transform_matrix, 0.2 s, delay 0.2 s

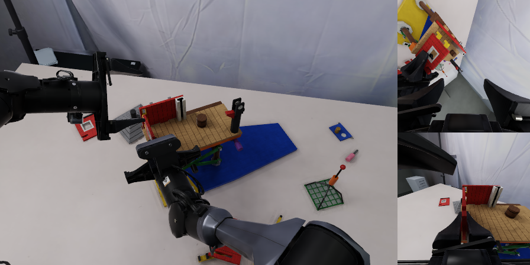R 365 109 166, 81 52 -26, 55 -84 1, 6. L 391 141 289, 53 -73 -42, 74 16 66, 87. Camera -16 -55 734, 60 10 -79, 16 -99 0
right matrix: 0.214 0.546 0.810 0.365 0.153 -0.838 0.524 0.109 0.965 0.012 -0.262 0.166; gripper: 0.006
left matrix: 0.415 0.738 0.532 0.391 0.662 0.156 -0.733 0.141 -0.624 0.657 -0.424 0.289; gripper: 0.087

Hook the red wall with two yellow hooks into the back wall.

right matrix: 0.222 0.523 0.823 0.372 0.136 -0.852 0.505 0.105 0.965 0.000 -0.260 0.168; gripper: 0.000
left matrix: 0.110 0.812 0.573 0.387 0.613 0.398 -0.682 0.163 -0.782 0.426 -0.455 0.282; gripper: 0.088
